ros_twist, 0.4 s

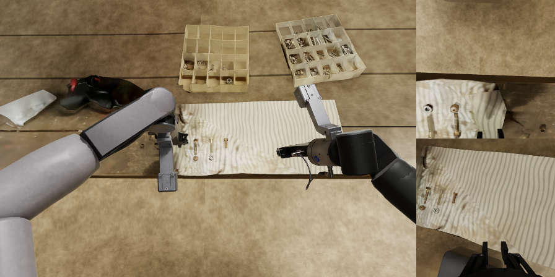R 505 -185 111, 40 28 -87, 24 -95 -20, 20. L 556 110 37, 19 0 -98, -6 100 -1, 23. Camera 156 -7 858, 46 2 -89, 1 -100 -2

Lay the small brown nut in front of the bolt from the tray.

right_twist: {linear: {x: 0.000, y: 0.000, z: 0.000}, angular: {x: 0.00, y: 0.00, z: 0.00}}
right_gripper: {position: 0.020}
left_twist: {linear: {x: 0.008, y: 0.046, z: 0.001}, angular: {x: 0.00, y: -0.03, z: 0.03}}
left_gripper: {position: 0.022}
